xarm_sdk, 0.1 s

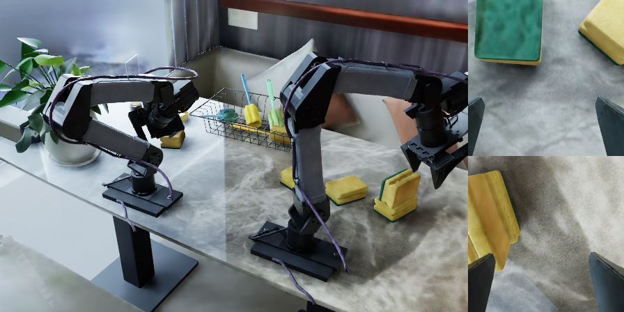R 210 -454 162, 34 -30 -89, -65 -76 0, 72. L 149 296 87, 38 66 -64, 89 -45 7, 87. Camera -791 -494 757, 75 42 -52, 48 -87 0
right.set_servo_cartesian([210.3, -454.2, 162.1, 179.7, -26.8, -40.6])
right.set_gripper_position(706)
left.set_servo_cartesian([148.9, 296.4, 87.2, 174.0, -49.8, 67.8])
left.set_gripper_position(846)

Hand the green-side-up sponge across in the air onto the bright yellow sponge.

right.set_servo_cartesian([210.2, -454.2, 162.1, 179.6, -26.8, -40.6])
right.set_gripper_position(705)
left.set_servo_cartesian([140.1, 315.2, 84.3, 180.8, -49.8, 60.5])
left.set_gripper_position(850)
